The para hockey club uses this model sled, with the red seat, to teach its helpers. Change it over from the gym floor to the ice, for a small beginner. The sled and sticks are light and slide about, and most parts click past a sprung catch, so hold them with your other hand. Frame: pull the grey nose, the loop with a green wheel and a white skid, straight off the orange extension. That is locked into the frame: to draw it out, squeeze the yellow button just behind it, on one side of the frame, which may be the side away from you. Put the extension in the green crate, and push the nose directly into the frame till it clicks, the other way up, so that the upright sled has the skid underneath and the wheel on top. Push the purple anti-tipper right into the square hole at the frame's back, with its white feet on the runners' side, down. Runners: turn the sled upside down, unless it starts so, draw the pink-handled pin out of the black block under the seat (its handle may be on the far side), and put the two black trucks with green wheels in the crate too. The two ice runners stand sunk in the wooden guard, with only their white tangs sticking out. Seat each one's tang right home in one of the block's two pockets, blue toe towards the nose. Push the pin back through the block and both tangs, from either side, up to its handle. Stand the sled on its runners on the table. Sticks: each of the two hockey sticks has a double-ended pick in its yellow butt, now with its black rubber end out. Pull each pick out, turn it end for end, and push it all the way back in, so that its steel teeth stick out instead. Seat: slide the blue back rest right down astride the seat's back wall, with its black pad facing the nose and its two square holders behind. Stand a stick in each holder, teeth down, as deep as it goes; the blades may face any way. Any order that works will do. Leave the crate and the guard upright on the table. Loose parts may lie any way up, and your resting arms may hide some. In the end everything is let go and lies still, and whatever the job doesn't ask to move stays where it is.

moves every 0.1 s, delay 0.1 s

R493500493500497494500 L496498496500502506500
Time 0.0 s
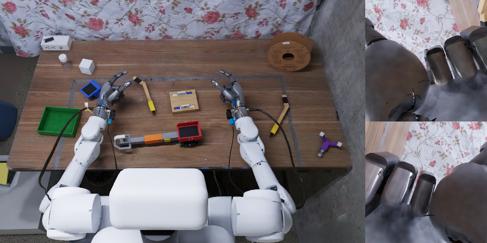C560 R533778460412489546463455419094e574755316 L440775457593486534476547585094e397753317

R485501486501494488500 L493496491501504511500
R481501481501493484500 L488494488502505515500
R478503479500492482500 L488495486501506517500
R477502478501491482500 L487494485501506518493
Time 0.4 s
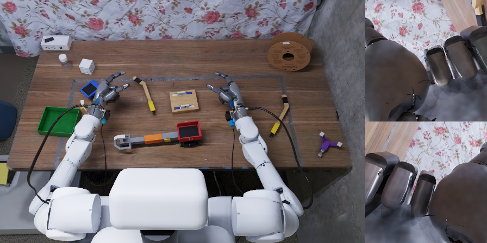C560 R526778453408507538462464415094e579753313 L436773453596504528473541587094e389749315

R477502478501491482500 L488493485501507519493
R477504477501492482500 L488494485501507518495
R477503477501491482500 L487493485501506518500
R477504478500491482500 L487494485501506518500
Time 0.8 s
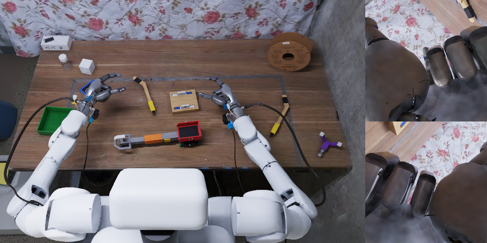C560 R517779445409531527465475410094e587748310 L431771447594529519472532590085e378740312

R478503478501492482500 L488493485501507518500
R477502478501491482500 L488494485501507518495
R477503478501491482500 L488494485501507518495
R478503479501491482500 L488494485501506518500
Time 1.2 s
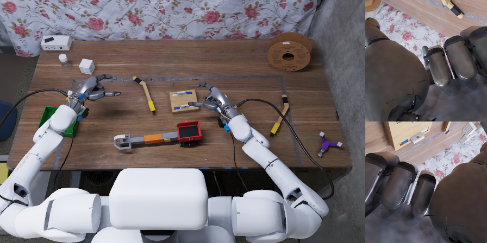C560 R508781436417553517470485406094e593743311 L426769441585552511473524593080e369729309

R477504479501491482500 L488493485502506518500
R477504479501492482495 L489494485502507518495
R476504479501492482495 L489495485501507518495
R476504478501491483493 L489494485500506518500e492480492
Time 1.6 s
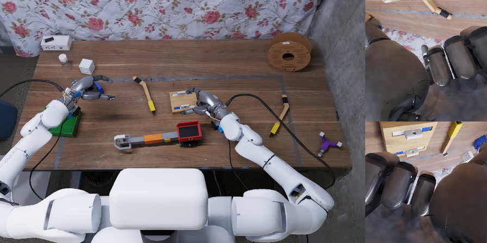C560 R500783428433573509479492403090e595740315 L421766435569572505477515596075e363717307

R476504479502491483495 L489494485501506519500e494484490
R477505479502491482493 L489491486502506517495
R476506478501491482495 L489492485501507517495
R474505478501491483493 L488494485501507518500e496484492
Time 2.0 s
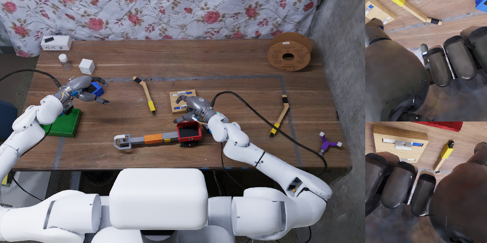C560 R491786419454589503490498401079e594738322 L417764430549587501483508598070e360709304

R473505479501491483495 L489495485501507519500e498495489
R474507479501491483493 L490492485501505516495
R475506479501491484495 L491491486502505516495
R483504486501495490500 L495495491501504510500
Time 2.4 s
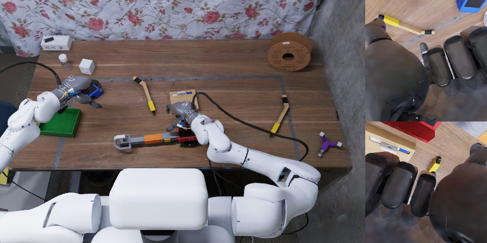C560 R482789411477597500501500400068e588737332 L411762424524597499490503599065e359706301

R486503489501496492495 L497496492500504508500e502515495
R488506488501495490495 L494497492500504510500e503520494
R485505488501495491500 L499492495502503507500
R489504491500496493500 L498492497502503506500
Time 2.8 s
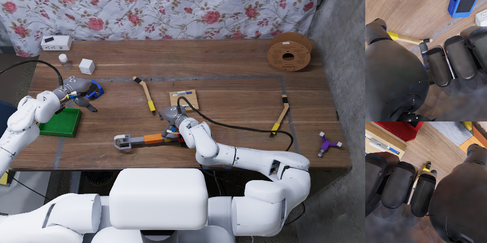C560 R477791406489599500507501400063e582736340 L409761421511599499495502600065e360709299

R492503494500497494500 L498497495500502505495
R494502496501498495500 L498499495500502504495e504518497
R493502495501498496500 L499498496501502504500e505523497
R494503495500498496500 L502496499501501502500
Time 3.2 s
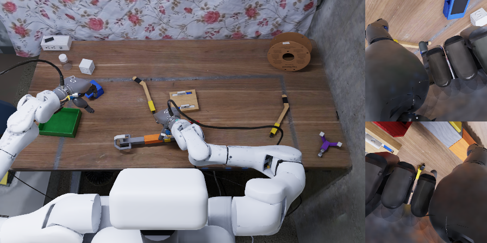C560 R474792404496600500511501401063e577735345 L407761418504600498497502600060e360711298

R495503495500498495500 L500495499501501503500
R495502496501498495500 L498497498501501503500e503510499
R495501497500498497500 L499498498e504513500
R498501499 L502498500
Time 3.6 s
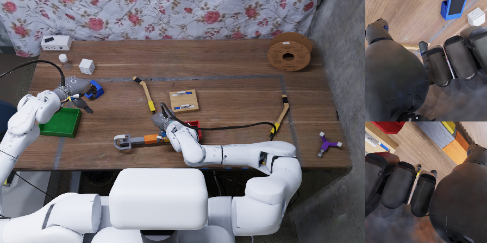C560 R472792402502600500514500401063e575734348 L407760418500600499498501600060e361715297

L501498501
hold
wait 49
R500509499500500500492
R501516498500500500492
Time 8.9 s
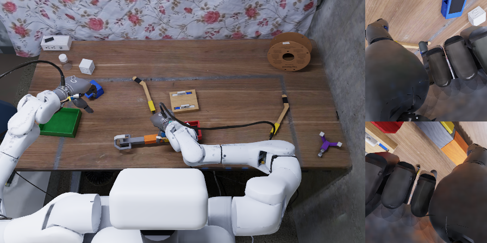C560 R472793403502600501514501401058e574734348 L407759418500600500499500600060e362716297

R502519496
R501512496
R502510497
R501510498
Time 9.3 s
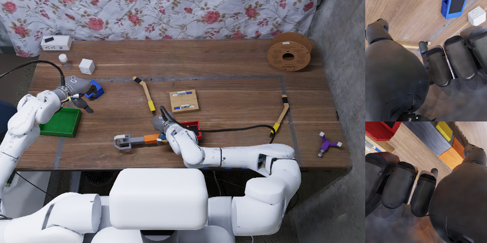C560 R473798402502600501514500401055e574736346 L407759418500600500499500600060e362716297

R502512497
R501510497
R501510497
R501510497
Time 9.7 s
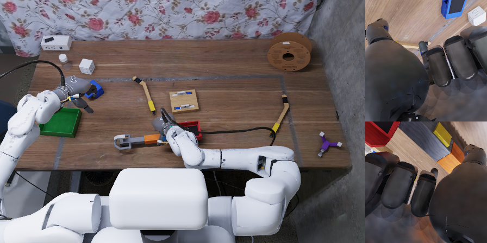C560 R473801402502600501514500401055e574737345 L407759418500600500499500600060e362716297

R501509497
R500505497500500500460
R500503498500500500460
R500502498500500500476
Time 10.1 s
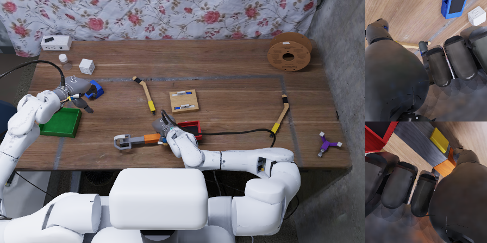C560 R473803401502600500514500401025e574738344 L407759418500600500499500600060e362716297

R500501499500500500478
R500501499499500499478
R500501499499500499478
hold
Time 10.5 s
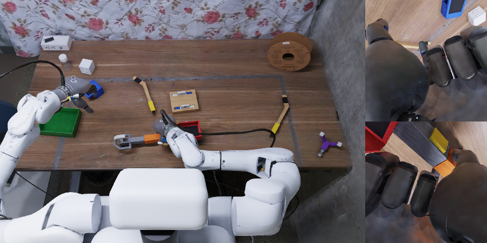C560 R473803401503600500514500401025e574738344 L407759418500600500499500600060e362716297

R501501498
hold
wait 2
R500486500501500500490
R500471500
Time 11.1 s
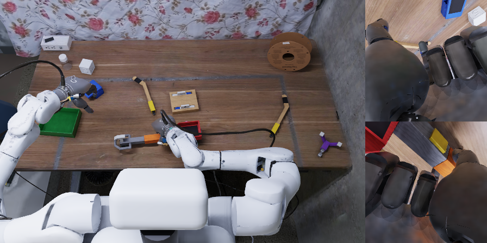C560 R473802400503600499514499401025e574737345 L407759418500600500499500600060e362716297

R499471503
R499467506509496501490
R501464504514493501490 Le503509502
R501469503516491501490 L509498500495500496500e503508511
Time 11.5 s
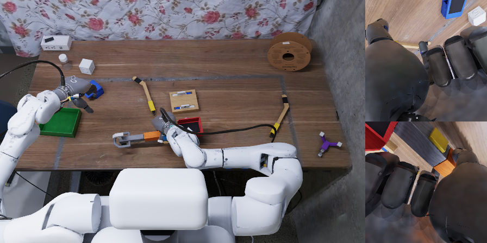C560 R474791400503600508519508402025e577734346 L407760418500600499498501600060e362717299

R500477502517490500490 L520495500491500491500
R502482501517490499490 L521491503489500490500
R501482500518490500490 L523491503487500489500
R502481501518490500490 L523491504486500488500e507506532
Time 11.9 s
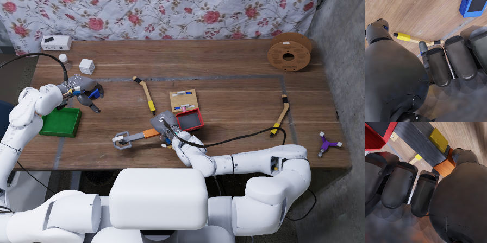C560 R474783401501595532532531410025e585731342 L417757417516597482501518598060e363718306

R502483500517490500490 L524492504486500488500e510511531
R502482500517490500490 L528490505487499487500
R502482500517491500490 L527490504487499487500
R502482500517491500490 L527491503487500487500
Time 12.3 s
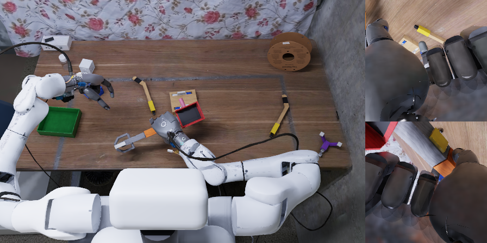C560 R475777400495584554544550425025e592729337 L427754417534587463505537593060e366720318

R502482501517490500490 L527491503486500487500
R504482502517490499490 L528491503486500487500
R504482502518491499490 L528491503486500487500e509499524
R503481502518491500490 L529492502486500487500e508496522
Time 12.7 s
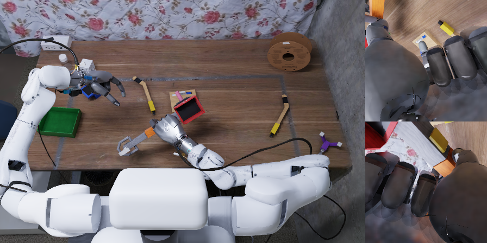C560 R476771400487569571554565446025e598726332 L439750417550569447515554583060e371723327

R503482501517490500490 L526494503486500488500
R504483502517490499490 L527494501486500487500
R503482503518491499490 L528493501486500487500
R503481502518491500490 L528493501486500487500e511500517
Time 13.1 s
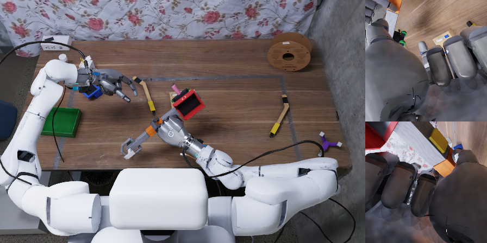C560 R477765400476551582560574471025e601723329 L450748417561546435525566571060e376724335

R503480502518490500490 L529493501486500487500e510498517
R504480503518491500490 L526496501485500489500
R503479504518491500490 L528495500485500487500
R503479503518491500490 L529493500486501487500
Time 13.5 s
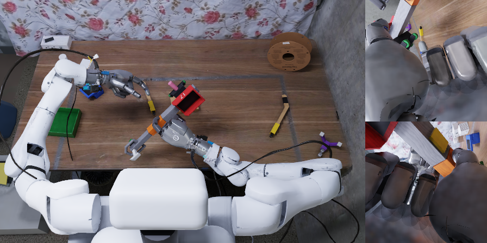C560 R478760399464531588563578498025e602721329 L461744417568519429539573556060e381726340

R503478504519491500490 L528494500486501487500e515505513
R503478504518491500490 L528493500486500487500e514504511
R502479504516492500490 L524498501487500490500
R501483504512494501490 L518498499491501493500
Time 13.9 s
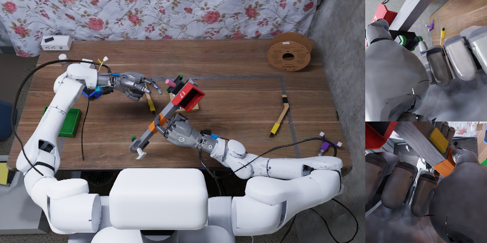C560 R479754399452512587562575524025e602721330 L472742417569492428552574542060e386728344

R500487503508496501490 L514497496496501496500
R499489502506497501490 L512496494498500497500
R499488502505498501490 L512497492498500498500e496499497
R499489502505498501490 L509499492498501498500e495497498
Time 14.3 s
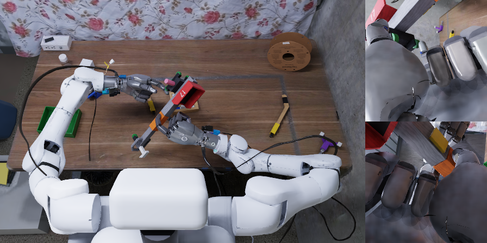C560 R479752399449506586561573531025e601721331 L477740416568484429556573538060e388730344

R499490501505498501490 L506502493
R499490502504499501490 L507499495499501500500
R499490501504499501490 L507497495
R499490501504498501490 L507499495499500499500
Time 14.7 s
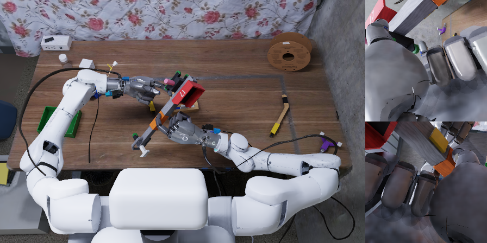C560 R480751399447503585560572535025e601721331 L479740414568483428557574537060e387730344

R499490501504498501490 L505499495
R499491502 L503500497
R499492502 L501499498
R499492501
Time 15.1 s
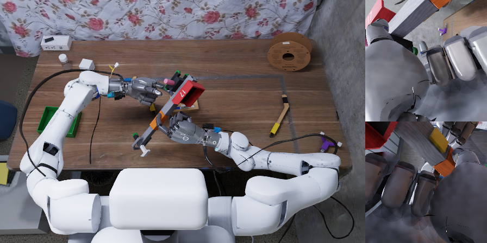C560 R480751399446501584560571537025e601721332 L480740413568482429557574536060e387731343

R499492501
R499494501
R499496500
R499498500
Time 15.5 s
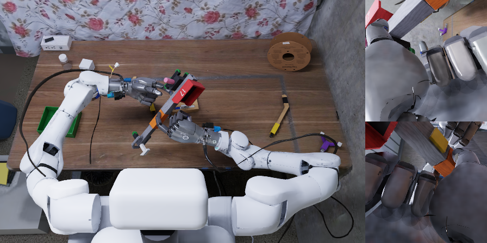C560 R479749400446500584559571538025e601721332 L480740413568482429557574536060e387731343

hold
hold
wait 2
L506500494499501499494
L510499490498501499494
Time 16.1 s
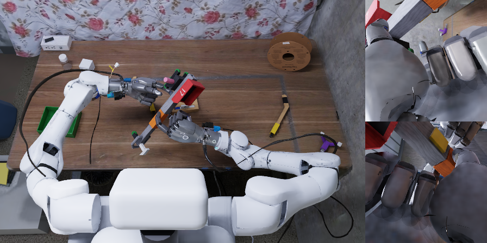C560 R479749400446500584559571538025e601721332 L481740412568482428558574536057e387731342

L511498489497500500500
L507498493
L504499494
L504499495499500499500
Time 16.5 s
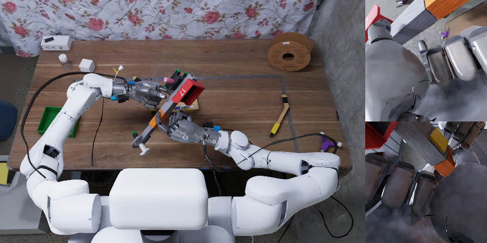C560 R479749400446500584559571538025e601721332 L485739408567480429558574534054e387732341

L504499495
L505500495
L506499495499500500500
L505499494
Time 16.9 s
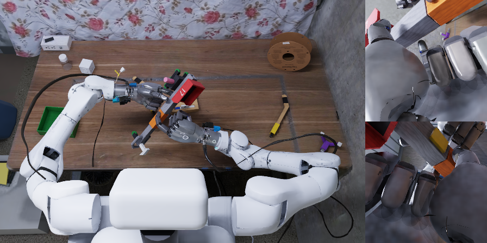C560 R479749400446500584559571538025e601721332 L487739406567479429558575533054e387733340

L503499497
L501500499499500500460
L500500501499500500460
L500500501500500500475
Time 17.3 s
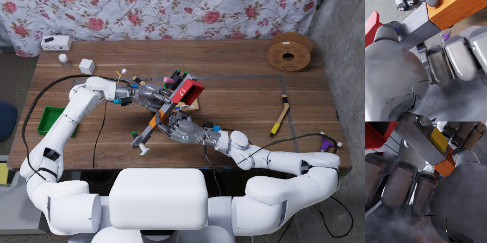C560 R479749400446500584559571538025e601721332 L487739405567478429558575532025e387733340

L500500501500500500477
L500500501500500500477
L500500501500500500477
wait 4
R500499499500500500528
R500499499500500500528
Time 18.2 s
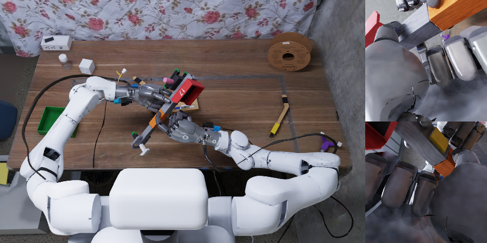C560 R479749400446499584559571538027e601721332 L487739405567478429558575531025e387733340

R500500499500500500520
R502504501 L500497498
R501504501 L500497498
R501504501 L500498499
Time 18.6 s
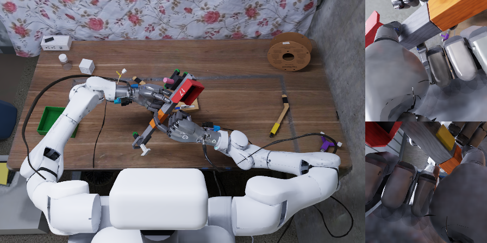C560 R479748400446499584559571539047e601720332 L487739406567478429558575532025e387733340

R501503500
R509502487
R517501475
R517502475
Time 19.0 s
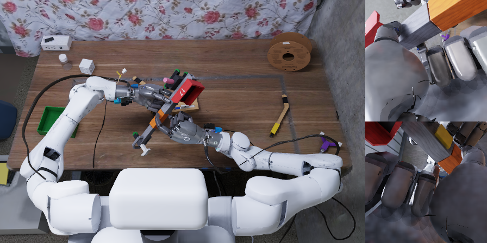C560 R483749395446499584559571539047e603720330 L487739405567478429558575532025e387733340

R508501487
R502499496
R500498499 L495507501505499503490
L490513503510499507490
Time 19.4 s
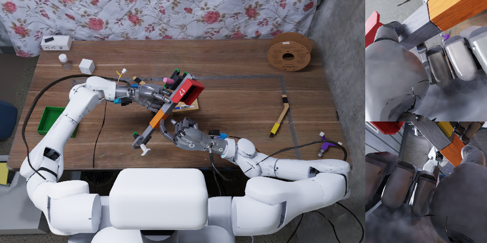C560 R485749392446500584559571538047e605718326 L487740406567481429557575534025e386732339

L486519504513499510490
L485520503514499511490
L485521503514498511490
L485522502514498511490
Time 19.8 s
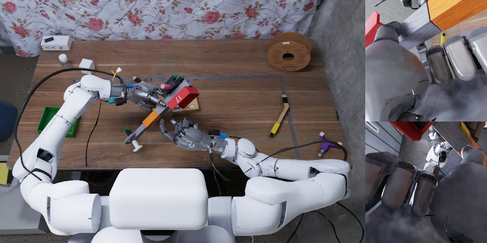C560 R485749392446499584559571538047e606718325 L480748408570505429544575550025e382730337

R513497494 L488519501512499509490
R527494488 L490515501510500508490
R534495487 L491514502510499507490
R523497492 L494509501507499505490
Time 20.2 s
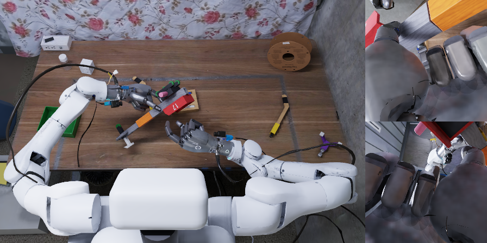C560 R493746388446499584559571539047e609714321 L476755409570525433535570562025e378728334

R522498505497504500500 L493510500506500505490
R527497515495507501500 L491513502509499507490
R532497519494508501500 L490515503510499508490
R525498524494509501500 L491514501510500507490
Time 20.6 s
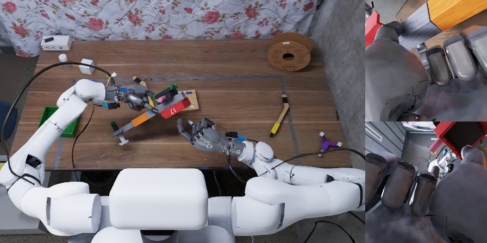C560 R504745392452503588561573530047e612710316 L472760410567539437527566570025e375727331

R518500530494510501500 L491514501510499507490
R515500532493510502500 L491515501509499507490
R510499522496507501500 L494509500506500505490
R510499522496507501500 L494509501506499505490
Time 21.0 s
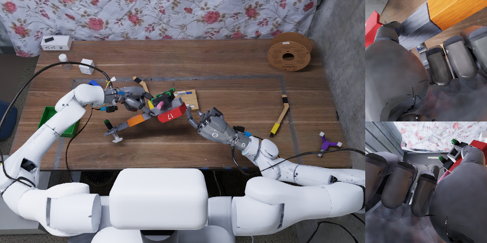C560 R510746403464510593563576516047e613708314 L468765410564551443521560577025e373725327

R513500528494509502500 L492512502509499506490
R515499533493510502500 L490514502510499507490
R508498521496506501500 L494509500506500505490
R509498521496507501500 L494510500506500505490
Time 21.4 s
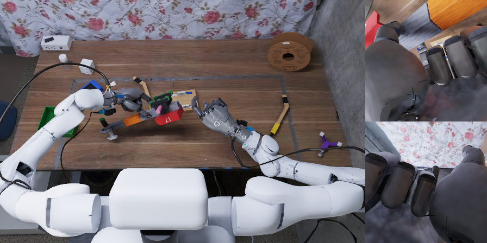C560 R516746414476517595563578502047e613707315 L465770411560562450515553584025e370724324

R513501527493509502500 L492513502510499507490
R515500529493510503500e499495509 L491515501510499507490
R517501529492510503500e499494509 L491516500510500507490
R518504528491510503500 L489517502511499508490
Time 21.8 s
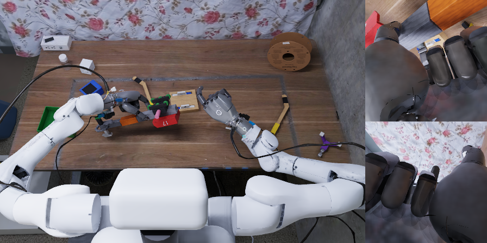C560 R523747425489527596559579484047e612706317 L461775413553575460509541591025e368722321

R516502524492509502500 L491515500509499507490
R516503522491509503500 L491516499509499508490
R520503524490511504500 L489519501511499509490
R517503519493509503500 L492515499508500507490
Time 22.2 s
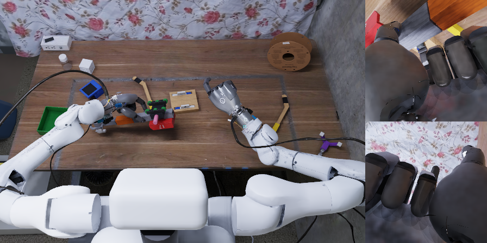C560 R531750435502540591552578464047e612704319 L456781414544586474503528596025e367721317

R518503517492508503500 L492517498509499507490
R523507519488510504500 L488519503513499509490e499506486
R518502514492508503500 L492516499508499507490e501508488
R517502512492508503500 L493517499508499506490
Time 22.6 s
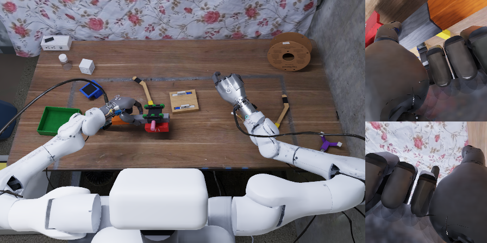C560 R539752442511552585543574449047e613702319 L452789414534593485500516599025e366722313

R523507514488510505500 L490519503513499509490
R526506513486511506500 L491531499509499507490
R524506509486510505500 L498538495504500503490
R513502504492505503500 L500526497
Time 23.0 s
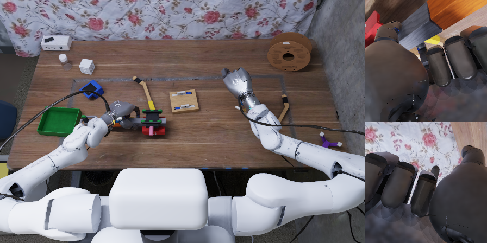C560 R549757446519569570529564429047e613700319 L448798416525597499498502600025e367725310

R512502501491505504500 L501510499
R516508498486508506500 L501500502e503506497
R519506495484509507500 L501499502e503506497
R517504491484507507500
